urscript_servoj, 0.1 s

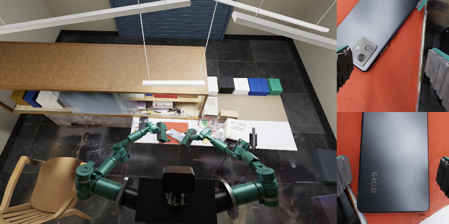R joints -58 79 41 -59 35 46 -16, 471 -76 33, 30 40 -87, 88 -47 9, 80. L joints 38 92 -30 -40 -64 53 42, 468 39 64, 4 -50 -86, -100 -8 0, 69. Camera -82 38 1528, 47 1 -88, 3 -100 1
servoj([-1.0072, 1.3803, 0.7185, -1.0297, 0.6085, 0.8013, -0.2787]) # right
rq_move(0) # right
servoj([0.6666, 1.6024, -0.5312, -0.6960, -1.1161, 0.9287, 0.7395]) # left
rq_move(37) # left

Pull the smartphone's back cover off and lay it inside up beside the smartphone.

servoj([-1.0155, 1.3789, 0.7226, -1.0305, 0.6043, 0.7843, -0.2742]) # right
